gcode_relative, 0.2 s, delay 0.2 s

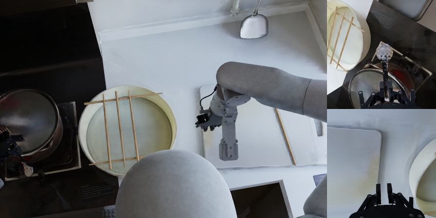R 375 -154 122, 1 12 -99, -2 99 12, 12. L 352 363 209, 8 -47 -88, -48 76 -45, 7. Camera -37 40 1196, 41 -6 -91, -15 -99 0

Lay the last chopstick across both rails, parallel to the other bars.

T1 G91 G1 X-3.5 Y-28.5 Z-6.8 A-0.4 B0.3 C-0.1 S11.6
T2 G91 G1 X0.0 Y0.0 Z0.0 A0.0 B0.0 C0.0 S0.0
